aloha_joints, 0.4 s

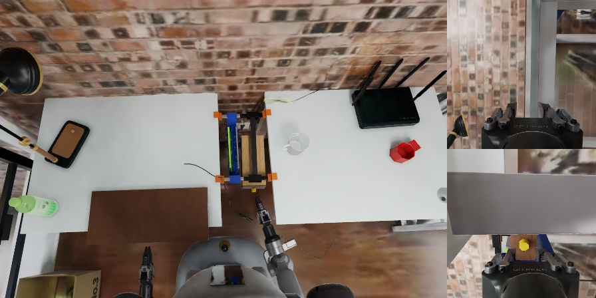R joints 85 -85 -154 65 81 -8 -54, 328 -154 -90, 96 28 0, 0 -1 -100, 35. L joints -50 78 151 -84 75 1 -67, 137 302 6, 100 -1 0, 0 0 -100, 40. Camera 168 5 1148, 31 -1 -95, -4 -100 0
[-0.873, 1.361, 2.632, -1.470, 1.309, 0.023, -1.175, 0.39, 1.491, -1.486, -2.688, 1.135, 1.406, -0.137, -0.949, 0.34]

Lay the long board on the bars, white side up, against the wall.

[-0.896, 1.354, 2.628, -1.493, 1.304, 0.025, -1.125, 0.39, 1.491, -1.486, -2.688, 1.135, 1.406, -0.137, -0.949, 0.33]
